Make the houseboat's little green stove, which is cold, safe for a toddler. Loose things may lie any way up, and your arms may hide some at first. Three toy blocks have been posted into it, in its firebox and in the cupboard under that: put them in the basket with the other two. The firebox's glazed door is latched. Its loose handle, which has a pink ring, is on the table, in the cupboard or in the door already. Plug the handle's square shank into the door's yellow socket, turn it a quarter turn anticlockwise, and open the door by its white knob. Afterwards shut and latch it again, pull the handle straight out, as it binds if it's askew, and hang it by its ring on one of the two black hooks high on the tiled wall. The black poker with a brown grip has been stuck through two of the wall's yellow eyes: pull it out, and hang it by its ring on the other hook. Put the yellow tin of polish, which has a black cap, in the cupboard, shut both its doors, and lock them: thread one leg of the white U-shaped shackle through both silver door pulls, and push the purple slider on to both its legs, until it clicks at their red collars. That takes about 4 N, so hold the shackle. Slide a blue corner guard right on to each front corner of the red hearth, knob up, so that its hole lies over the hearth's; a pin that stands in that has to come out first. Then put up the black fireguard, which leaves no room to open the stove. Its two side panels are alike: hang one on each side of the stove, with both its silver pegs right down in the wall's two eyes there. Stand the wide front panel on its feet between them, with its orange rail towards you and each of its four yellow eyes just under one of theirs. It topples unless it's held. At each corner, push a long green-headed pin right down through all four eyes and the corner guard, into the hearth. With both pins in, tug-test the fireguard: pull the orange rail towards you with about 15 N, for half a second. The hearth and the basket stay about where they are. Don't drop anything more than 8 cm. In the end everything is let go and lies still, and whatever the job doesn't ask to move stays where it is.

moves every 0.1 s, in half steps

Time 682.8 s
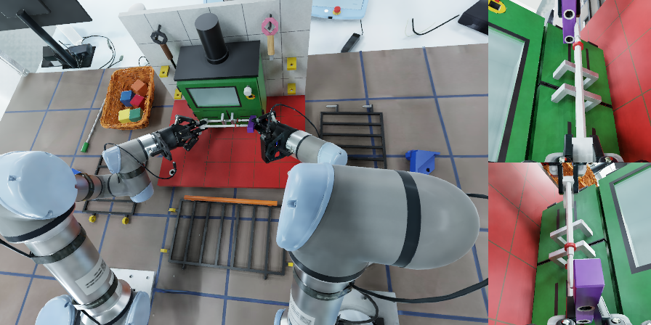C566 R477681362434538565504415553018 L435686367575537555497585447017

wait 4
R502508504500500504490
R506516506500500506490
R509524509503500510490
R509530511503500510490
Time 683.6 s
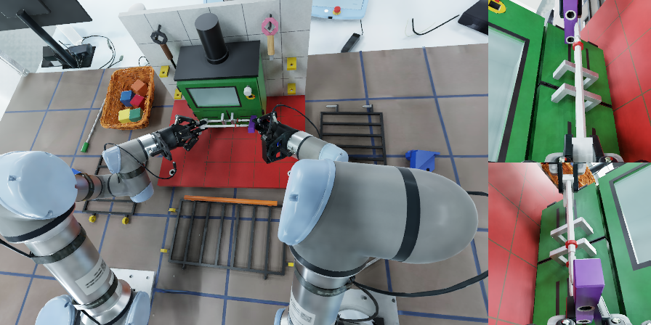C566 R478682363433536565505415553018 L435686367575537555497585447017

R499526510502500508490
R488518507500500506490
R480512505
R474506502
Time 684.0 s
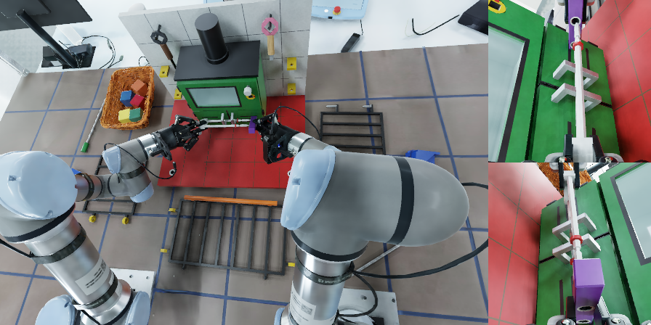C566 R477685364432534565508415552018 L435686367575537555497585447017

R478504501
R484504501
R490502501
R494502500
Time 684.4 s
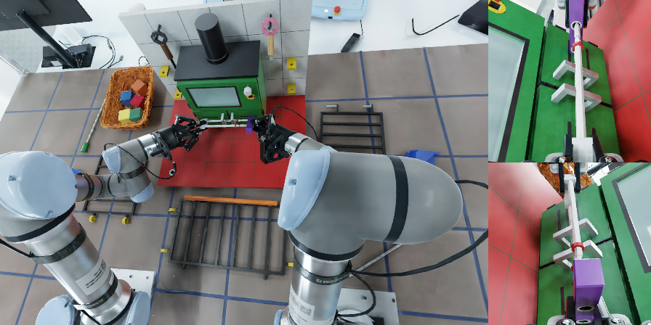C566 R475685364432534565508415552018 L435686367575537555497585447017

R496502500
hold
R490502501
R480502501
R472502502
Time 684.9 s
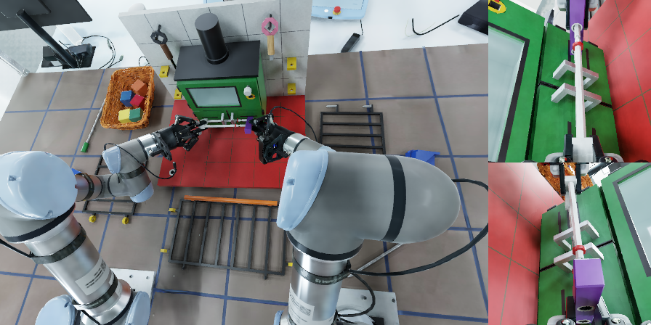C566 R474685364432534565508415552018 L435686367575537555497585447017

R468502502
R464500502
R462500502
R466500502
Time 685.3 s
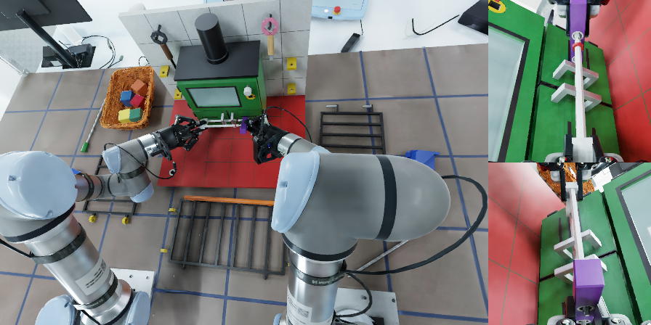C566 R470685364432534565508415552018 L435686367575537555497585447017

R472500502
R476500501
R480500501
R486500501
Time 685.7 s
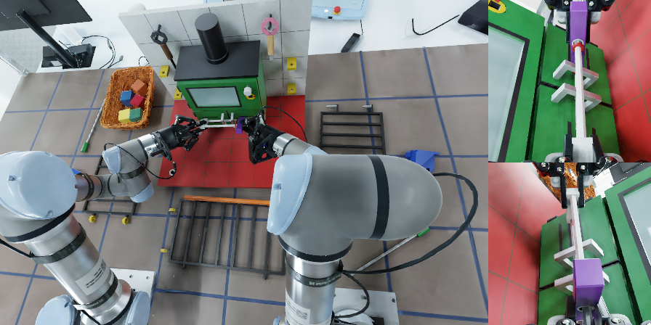C566 R467685365432534565508415552018 L435686367575537555497585447017

R492500499
R496500500
hold
R496500498
R496498498
R496498498
R496498498
R496498498
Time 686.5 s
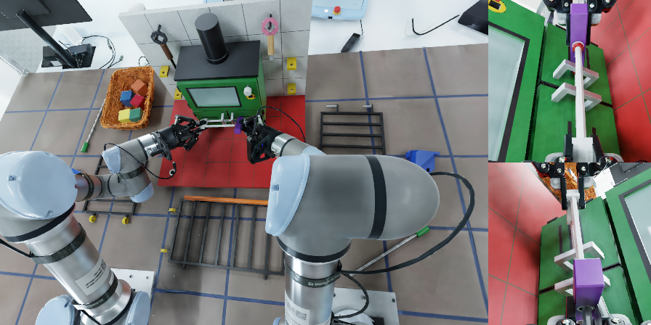C566 R466685365432534565508415552018 L435686368575537555497585447017

R496498498
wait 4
R498498498
R500498498
hold
hold
R500498498502498500528
R500498498502498500528
R500498496502498500528
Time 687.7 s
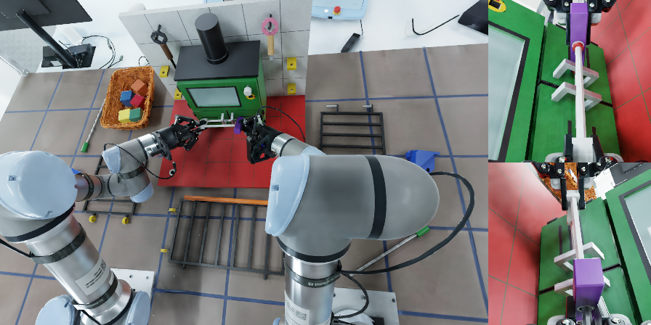C566 R466685365432534565508415552021 L435686368575537555497585447017

R500498496502500500528
R521492481500500500521
R538484464500500500506
R566468438
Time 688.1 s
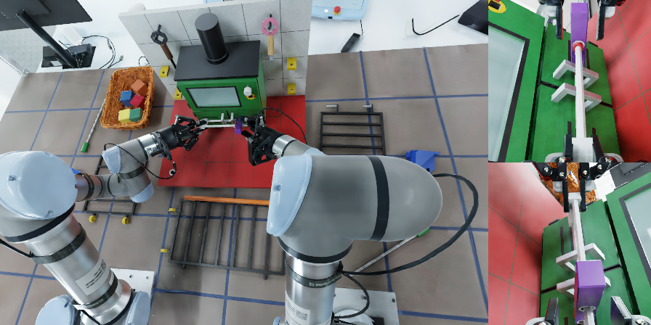C566 R467685362432533565508415552046 L435686367575537555497585447017

R589454418
R576462431
R555472448
R532482470
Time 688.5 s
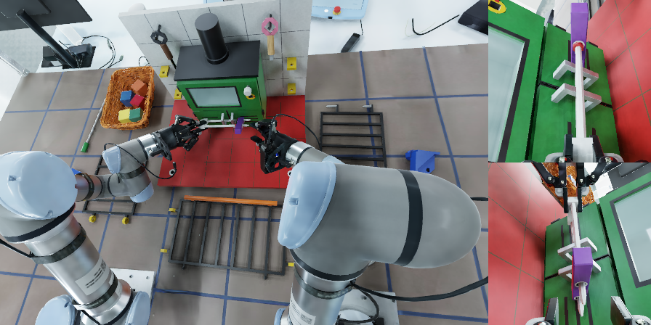C566 R476680354432533565508415552046 L435686367575537555497585447017

R515490485
R508494494
R504496498
hold
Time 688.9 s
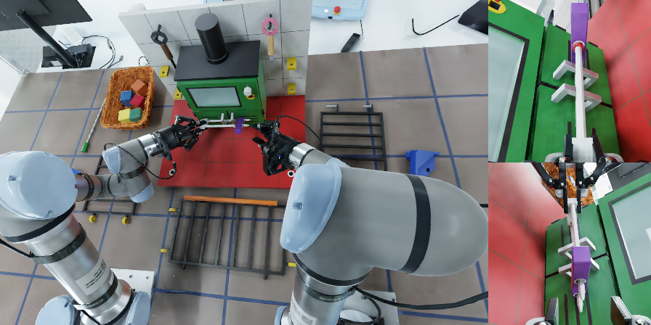C566 R478679353432533565508415552046 L435686367575537555497585447017

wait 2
L500502500
L500506500500502500490
L500512500500504498490
L500518500500506496490
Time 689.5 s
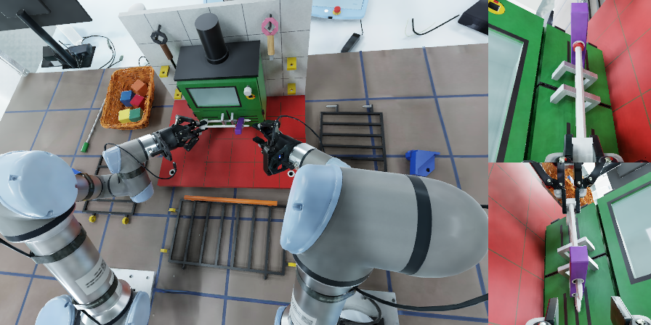C566 R478679353432533565508415552046 L435686367576537554496585447017

L498518500506506496490
L498516500514504497490
L498512498516502497490
L500508498518500499490
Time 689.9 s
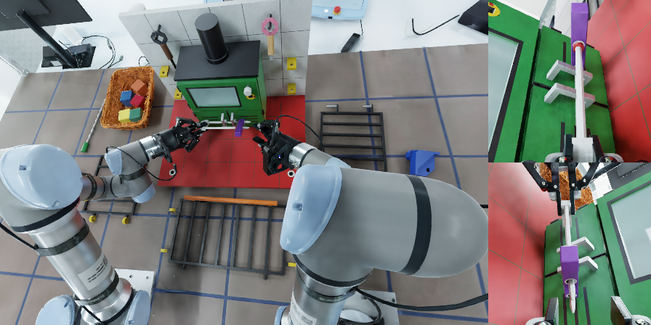C566 R478679353432533565508415552046 L435688367577533554497587451017

L500506500512500499490
L500504500508500500490
hold
hold
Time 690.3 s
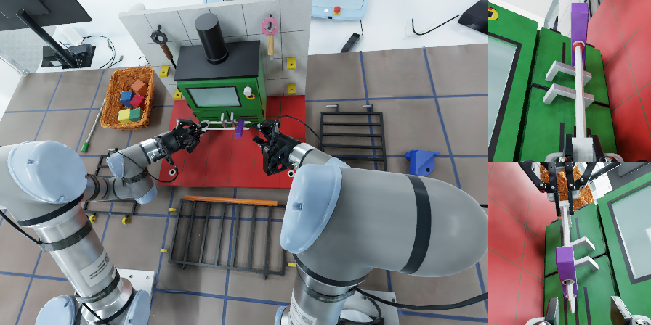C566 R478679353432533565508415552046 L435688367577531555497589455017

L498502500500500500528
L498500500500500500528
L498500500500500500528
L498500500500500500528
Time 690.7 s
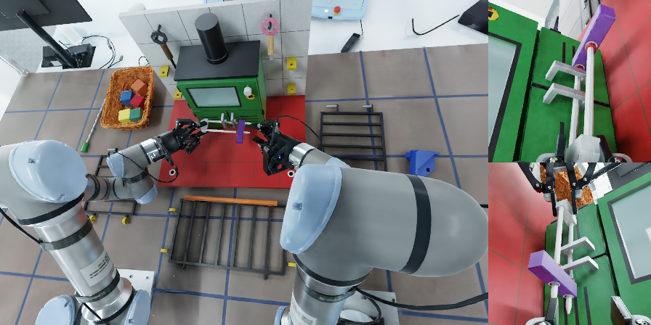C566 R478679353432533565508415552046 L435688367577531555497589455035

L479492485500500500517
L458484471
L427470446
L403458428
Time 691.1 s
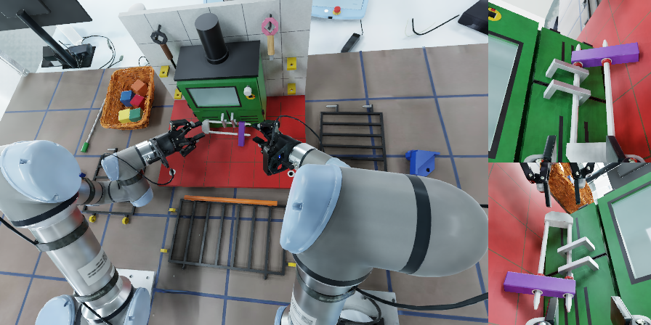C566 R478679353432533565508415552046 L431687364577531555497589455044

L418464439
L441472454
L466482472
L485490485
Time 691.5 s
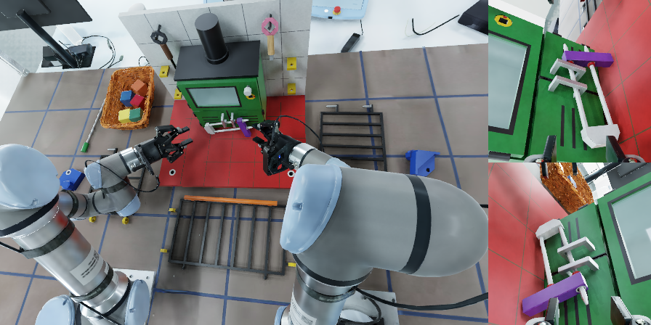C566 R478679353432533565508415552046 L422684358577531555497589455044

L494494492
L498496496
L500496498
hold
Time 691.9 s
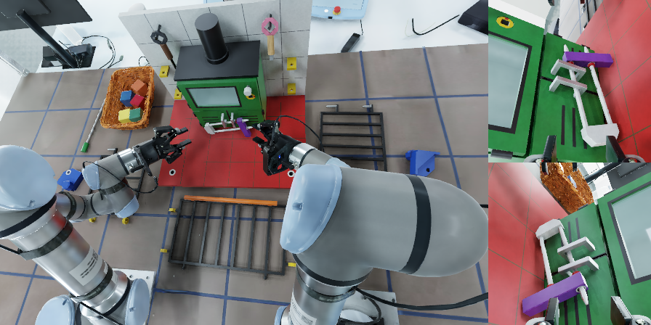C566 R478679353432533565508415552046 L422683357577531555497589455044

hold
hold
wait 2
L462504496486486503500
L423506491474474506500
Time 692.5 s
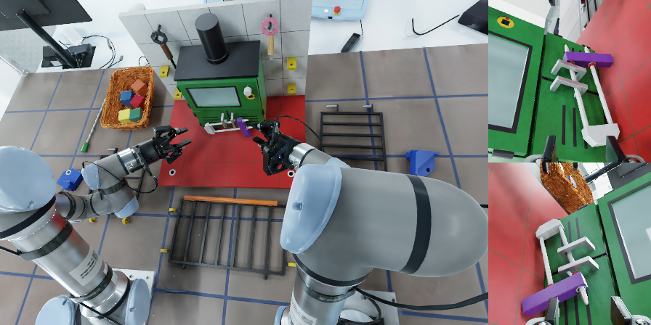C566 R478679353432533565508415552046 L421683357577532556497589454044

L369508480457454511505
L326512471443440514505
L297514465433430516509
L283516457427426517508
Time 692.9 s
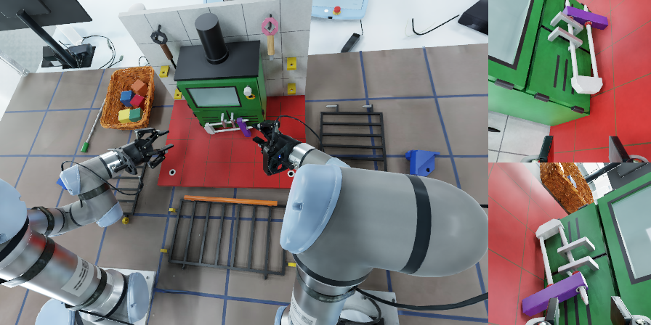C566 R478679353432533565508415552046 L402684355561548563506577436049

L275518454425424517507
L272518450423422517507
L270518448423422517506
L270514448423420519507
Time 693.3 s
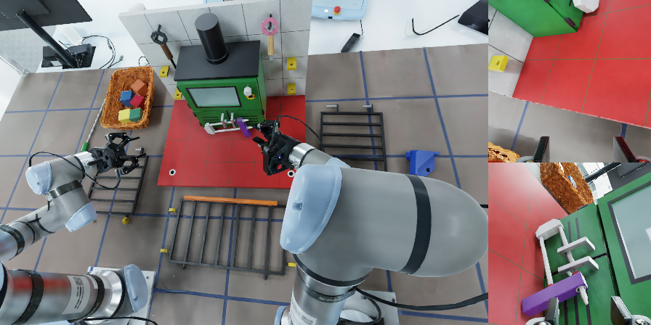C566 R478679353432533565508415552046 L374686351536572560525554420056

L268512448423420519506
L268510448423420519506
L268508448423420519500
L268508448423420519500
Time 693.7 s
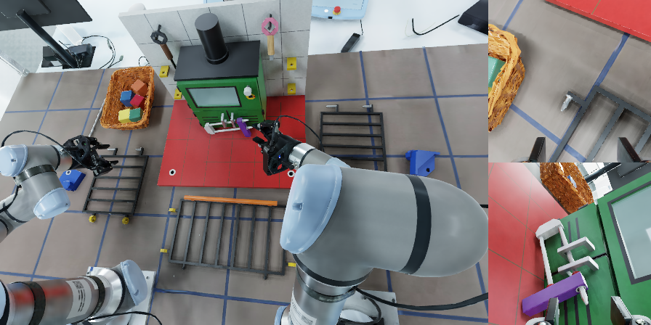C566 R478679353432533565508415552046 L347688345512590541549530418062

L270506448423420519500
L270508450423422519500
L270508450423422519500
L270508450423422519500
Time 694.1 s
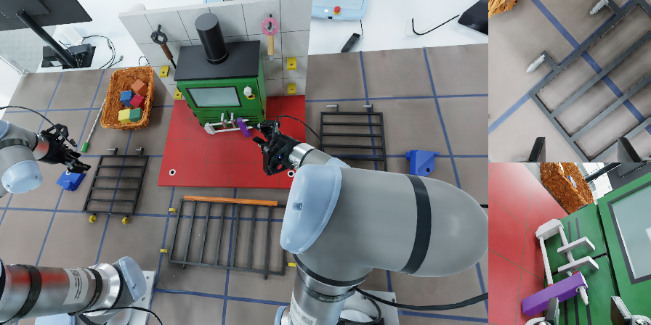C566 R478679353432533565508415552046 L319689340496599511573511432062

L289506453429428516500
L307506456435432516500
L360504469453452511500
L408504478468468508500
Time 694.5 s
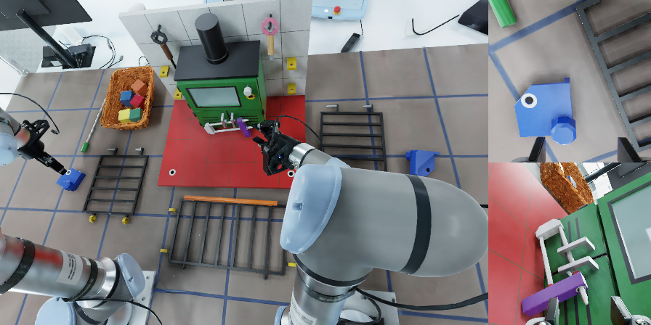C566 R478679353432533565508415552046 L296689335491598483589500454062

L449502487482482505500
L474502494492492502500
L488502497
L494502498
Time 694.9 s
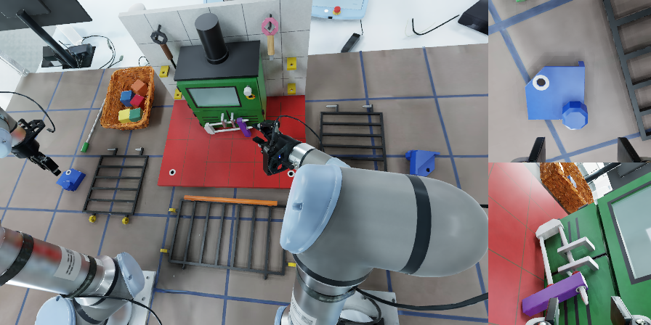C566 R478679353432533565508415552046 L291689334490597477591500458062

L498502498
hold
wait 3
L498526492
L493552486
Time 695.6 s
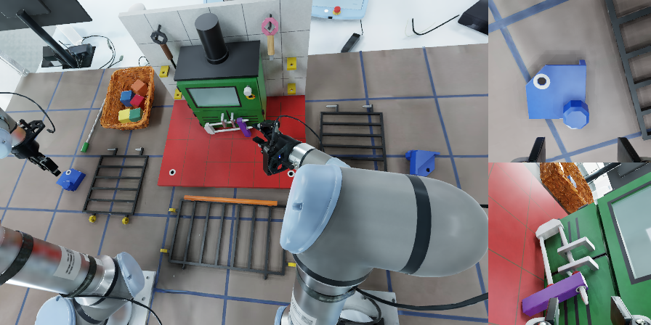C566 R478679353432533565508415552046 L291690333490597477591499458062

L489584477
L484610471
L486610471
L488602473
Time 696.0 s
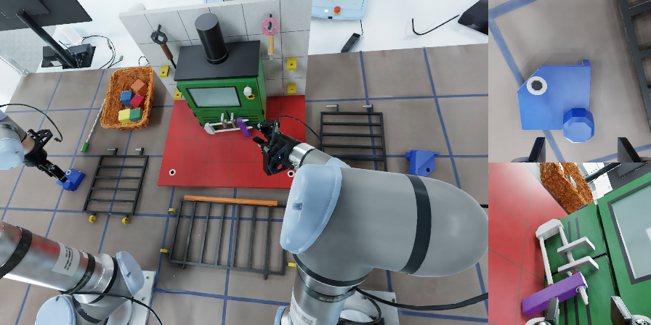C566 R478679353432533565508415552046 L289702330490597477591499458062

L491588477
L491576481
L493556484
L495540490
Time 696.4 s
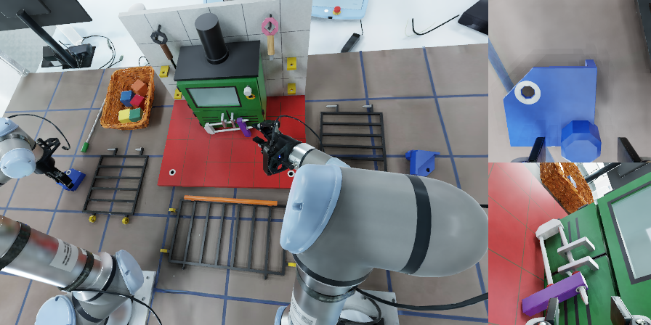C566 R478679353432533565508415552046 L288711328490597477591499458062

L498524494
L498512496
L500506498498500500460
L500504498498500500460
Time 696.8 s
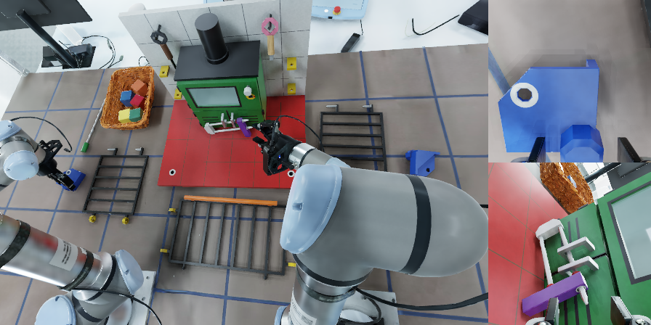C566 R478679353432533565508415552046 L288713327490597477591499458062

L500502498498500500460
hold
L500500500500500500460
L500500502500500500466
